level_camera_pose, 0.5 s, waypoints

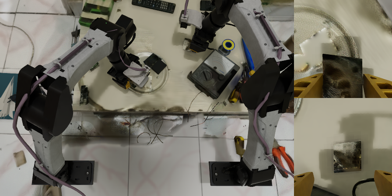R 178 660 399, -28 95 9, 30 0 95, 69. L -56 692 247, 29 93 -24, -59 -3 -80, 43. Camera 743, 0 97 25, 100 0 0
R545665350472595509530500595069 L486673312529593476441497420043

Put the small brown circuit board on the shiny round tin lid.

R545665350472596509530500595070 L487671311531592475439499420000
